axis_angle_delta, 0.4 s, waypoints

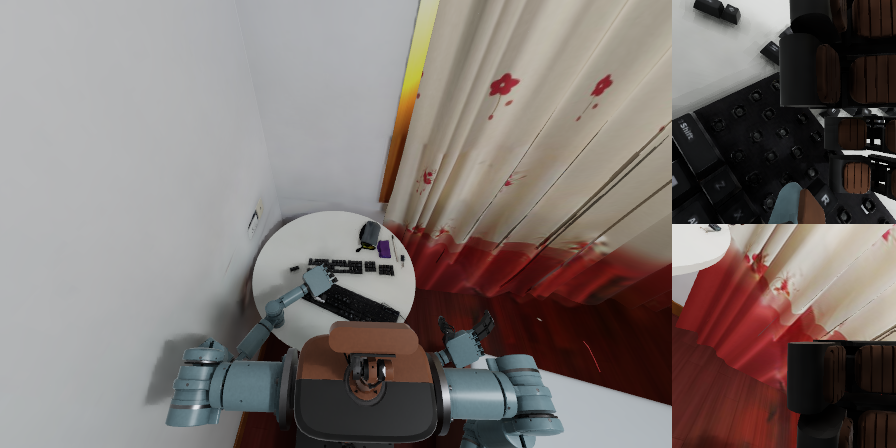R 276 -411 142, 78 1 -62, -4 100 -2, 144, tips -79 -43 124, -125 -204 92, -100 -217 86, -14 -82 62, 6 -92 53. L 458 118 42, 22 22 -95, 85 -52 8, 17, tips -71 83 100, -70 110 106, -46 116 103, -12 82 60, 8 92 54. Camera -103 67 1176, 64 1 -77, 3 -100 1

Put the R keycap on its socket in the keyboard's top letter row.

right gripper: 14.4; thumb: 0.0 0.0 0.0; index: 0.0 -0.1 -0.1; middle: 0.0 0.0 0.0
left position: -0.1 -0.2 -1.1; rotation: -0.34 0.94 0.07 0.3; gripper: 1.5; thumb: 0.0 0.0 0.0; ring: 0.0 0.0 0.0
